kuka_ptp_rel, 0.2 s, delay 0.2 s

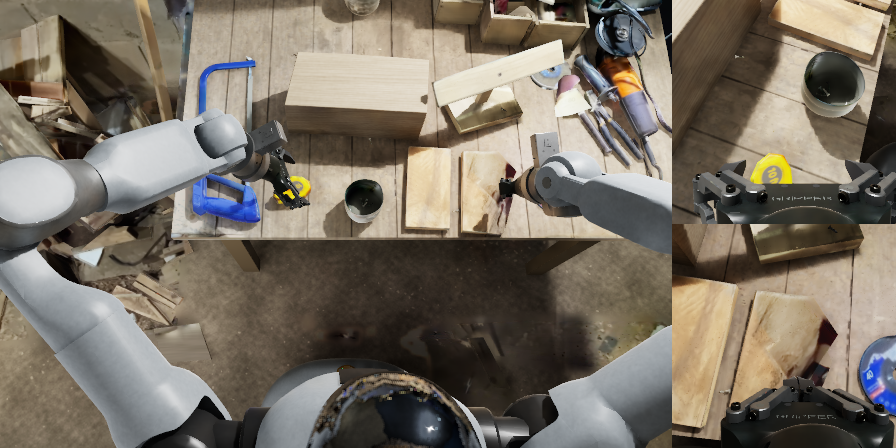R joints 62 44 -133 105 137 -23 20, 492 -328 81, 32 3 -95, 10 -100 0, 1. L joints 130 53 -61 -95 -87 19 26, 498 110 100, 12 -44 -89, -94 -33 4, 101. Camera 67 42 1169, 30 0 -95, 0 -100 0

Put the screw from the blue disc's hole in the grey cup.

R: PTP_REL {A1 -4.12, A2 3.60, A3 7.74, A4 1.63, A5 3.82, A6 1.88, A7 6.35}
R: GRIP(0.0)
L: GRIP(101.8)
